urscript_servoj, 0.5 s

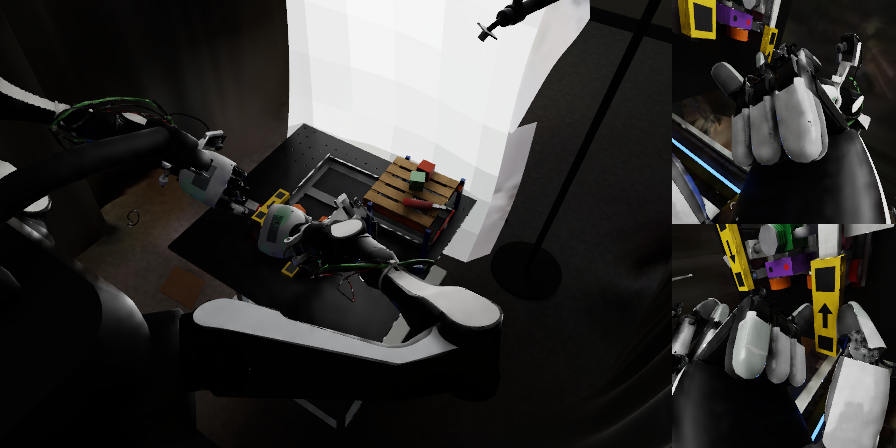R joints -25 -51 38 -103 24 -14, 316 -52 78, -2 2 -100, -2 -100 -2, 24, tips 37 95 69, 38 46 74, 23 74 6, 39 72 -7, 54 70 -19. L joints 37 -36 44 73 -49 42, 324 117 113, -10 -17 -98, -2 -98 18, 32, tips 35 -103 74, 36 -45 77, 19 -74 13, 34 -73 -1, 49 -73 -14. Camera -164 -429 899, 55 34 -77, 53 -85 0
servoj([-0.4331, -0.8936, 0.6704, -1.8036, 0.4165, -0.2526]) # right
rq_move(191) # right
set_thumb([0.037, 0.095, 0.069]) # right
set_index([0.038, 0.046, 0.074]) # right
set_middle([0.023, 0.074, 0.006]) # right
set_ring([0.039, 0.072, -0.007]) # right
set_little([0.054, 0.070, -0.019]) # right
servoj([0.6412, -0.6253, 0.7669, 1.2686, -0.8608, 0.7342]) # left
rq_move(169) # left
set_thumb([0.035, -0.103, 0.074]) # left
set_index([0.036, -0.045, 0.077]) # left
set_middle([0.019, -0.074, 0.013]) # left
set_ring([0.034, -0.073, -0.001]) # left
set_little([0.049, -0.073, -0.014]) # left

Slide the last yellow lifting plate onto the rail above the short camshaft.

servoj([-0.4084, -0.9252, 0.7344, -1.8318, 0.4525, -0.2151]) # right
rq_move(255) # right
rq_move(155) # left
set_thumb([0.035, -0.102, 0.074]) # left
set_index([0.036, -0.046, 0.077]) # left
set_little([0.048, -0.073, -0.014]) # left
